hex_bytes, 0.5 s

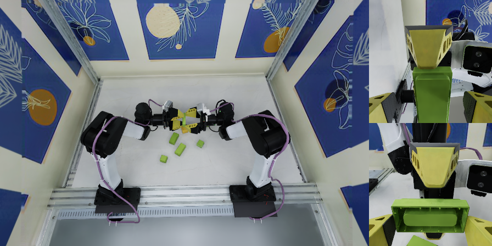R -1 690 423, -100 2 0, 0 4 100, 63. L -18 689 426, 100 1 0, 1 -100 2, 63. Camera 851, -1 86 51, 100 1 0

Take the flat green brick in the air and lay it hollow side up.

8418466597F94527CC6E77777FF6B3B4372187E500
